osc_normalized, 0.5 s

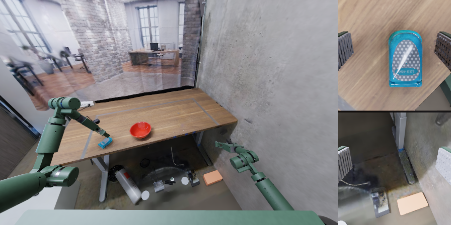R 673 -425 -69, 75 -1 -66, -2 -100 -1, 85. L 637 463 74, 29 -18 -94, -50 -86 1, 84. Base. Camera 110 1 676, 79 0 -61, 0 -100 0

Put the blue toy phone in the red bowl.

[0.000, 0.000, 0.000, 0.000, 0.000, 0.000, -1.00, -0.060, -0.013, -0.022, 0.000, 0.000, 0.013, -1.00, 0.000, 0.000, 0.000]
